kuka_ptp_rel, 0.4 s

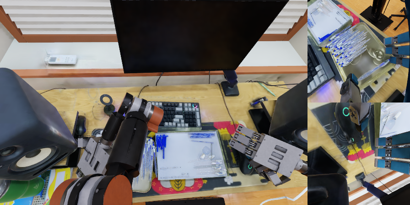R joints 114 -83 42 100 37 -26 136, 422 -169 85, 41 -22 -88, -83 -50 -26, 41, tips -99 -61 139, -103 -116 138, -76 -132 134, -50 -148 131. L joints -148 -107 -116 14 -125 123 -139, 412 407 71, 26 -44 -86, -95 6 -32, 115, tips -102 43 146, -147 190 136, -107 190 140, -75 200 139. Camera 303 252 722, 49 -6 -87, -4 -100 5

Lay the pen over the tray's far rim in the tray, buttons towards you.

R: GRIP(42.8)
L: PTP_REL {A1 -1.47, A2 0.60, A3 -1.88, A4 -3.82, A5 0.38, A6 -1.76, A7 -1.42}
L: GRIP(113.4)
